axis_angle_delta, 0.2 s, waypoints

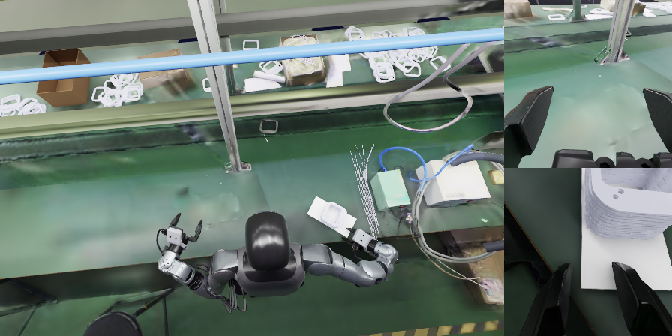R 83 -341 12, 49 58 -65, 81 -58 9, 35. L 160 281 152, 90 -36 -24, -36 -93 5, 82. Camera 0 44 1108, 34 -1 -94, -6 -100 -1

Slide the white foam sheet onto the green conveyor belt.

right position: -0.5 -0.2 0.7; rotation: -0.24 0.14 0.96 0.8; gripper: 3.5
